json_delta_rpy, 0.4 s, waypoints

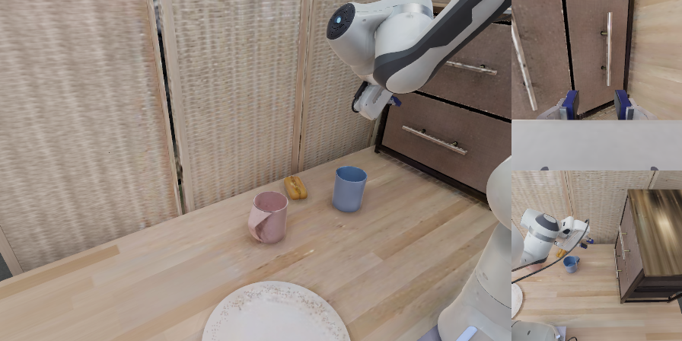R 409 -217 301, 0 -81 -59, 2 59 -81, 43. Camera -80 513 567, 72 -46 -52, -53 -85 0

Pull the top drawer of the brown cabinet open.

{"arm": {"position": {"x": -25.6, "y": -133.6, "z": 49.5}, "rotation": {"roll": -28.8, "pitch": 1.1, "yaw": 1.0}, "grip": 0.54}}
